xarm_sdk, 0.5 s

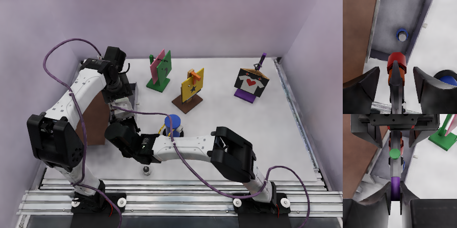R 278 205 169, 93 31 -21, 33 -94 3, 13. L 368 238 167, 41 15 -90, 36 -93 1, 56. Camera -133 7 827, 54 2 -84, 1 -100 -3
right.set_servo_cartesian([277.8, 204.7, 168.8, 172.6, -77.7, 26.3])
right.set_gripper_position(126)
left.set_servo_cartesian([368.0, 238.1, 166.9, 179.3, -25.9, 21.5])
left.set_gripper_position(548)

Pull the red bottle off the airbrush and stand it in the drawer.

right.set_servo_cartesian([277.7, 205.1, 168.7, 172.8, -77.6, 26.3])
right.set_gripper_position(0)
left.set_servo_cartesian([371.4, 238.3, 162.4, 178.6, -26.3, 20.3])
left.set_gripper_position(545)
